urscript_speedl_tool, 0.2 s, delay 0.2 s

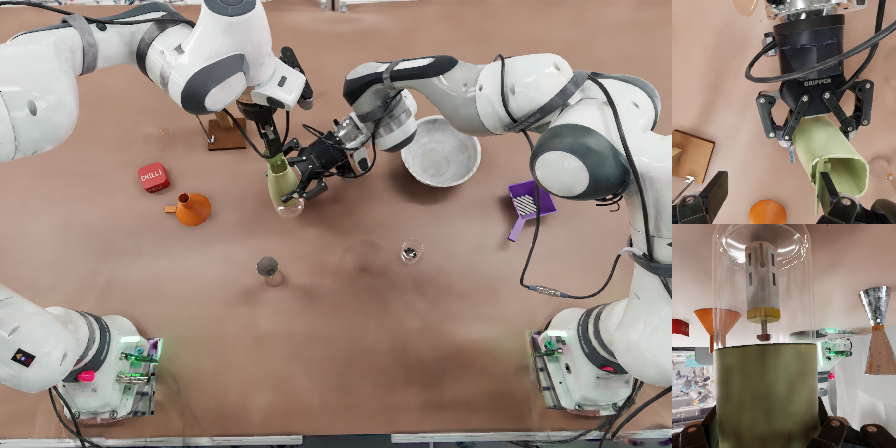R -140 919 412, -84 22 -50, 52 1 -86, 68. L -147 805 471, 0 100 -1, 40 0 -92, 73. Camera 1055, -1 94 33, 100 1 0

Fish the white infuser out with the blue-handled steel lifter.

speedl(in_tool([0.000, 0.000, 0.000, 0.00, 0.00, 0.00]), a=5) # right
rq_move(171) # right
speedl(in_tool([-0.027, -0.044, -0.189, 0.01, 0.01, -0.29]), a=5) # left
rq_move(39) # left
